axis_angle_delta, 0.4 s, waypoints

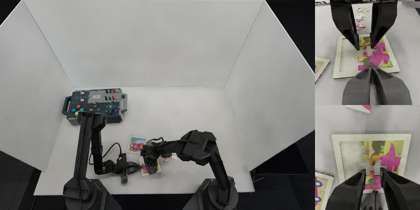R 178 19 24, -1 0 -100, -97 -24 1, 19. L 161 71 13, 12 -92 -36, -99 -13 0, 0. Camera -109 -4 1018, 56 -2 -83, -2 -100 2

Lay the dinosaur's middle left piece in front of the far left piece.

right position: 0.1 0.2 -1.2; rotation: -0.82 -0.15 0.55 0.1; gripper: 1.8
left position: 0.0 0.4 -1.6; rotation: 0.95 0.32 0.04 3.2
